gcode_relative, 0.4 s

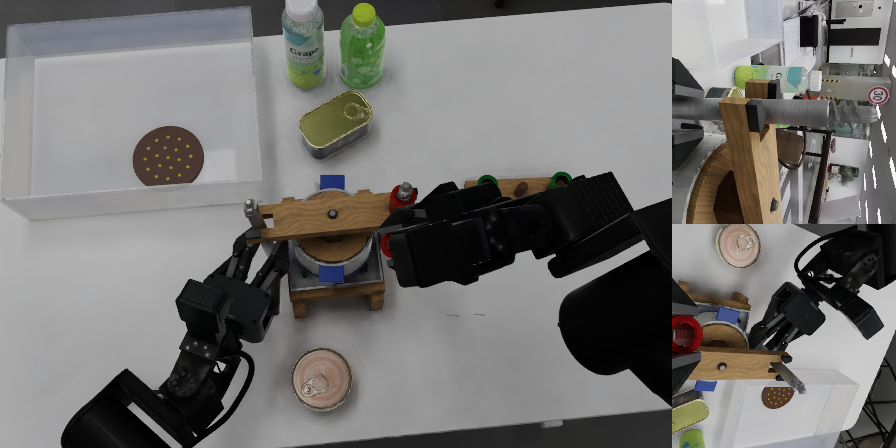R 466 -59 266, 16 58 -80, 92 21 34, 28. L 524 86 113, 90 -39 -17, -39 -92 8, 24. Camera 217 14 1034, 33 -1 -94, -3 -100 0

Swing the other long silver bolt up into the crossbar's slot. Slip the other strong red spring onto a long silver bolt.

T1 G91 G1 X36.5 Y98.8 Z9.6 A11.9 B14.1 C-15.3 S13.6
T2 G91 G1 X-0.3 Y-1.4 Z0.0 A-0.1 B0.0 C-0.1 S23.6
